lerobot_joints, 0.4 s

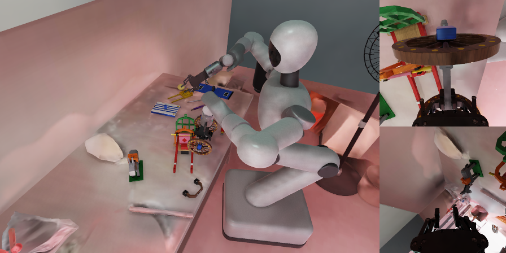R joints 111 62 -100 -127 -123 -43 3, 491 -71 350, 79 45 -42, -58 31 -76, 26. L joints -108 43 107 -112 -37 50 -54, 383 99 157, 13 -18 -98, -98 13 -15, 12. Camera 349 975 1016, 8 -74 -66, -99 -11 0
{"right_j1.pos": 111.0, "right_j2.pos": 61.9, "right_j3.pos": -99.7, "right_j4.pos": -126.8, "right_j5.pos": -123.4, "right_j6.pos": -43.1, "right_j7.pos": 2.6, "right_grip.pos": 36, "left_j1.pos": -107.6, "left_j2.pos": 43.1, "left_j3.pos": 107.4, "left_j4.pos": -111.6, "left_j5.pos": -37.4, "left_j6.pos": 50.2, "left_j7.pos": -53.7, "left_grip.pos": 17}

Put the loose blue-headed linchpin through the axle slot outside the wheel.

{"right_j1.pos": 111.0, "right_j2.pos": 61.9, "right_j3.pos": -99.7, "right_j4.pos": -126.8, "right_j5.pos": -123.4, "right_j6.pos": -43.1, "right_j7.pos": 2.6, "right_grip.pos": 36, "left_j1.pos": -101.5, "left_j2.pos": 34.2, "left_j3.pos": 104.5, "left_j4.pos": -112.5, "left_j5.pos": -43.1, "left_j6.pos": 64.4, "left_j7.pos": -47.3, "left_grip.pos": 0}
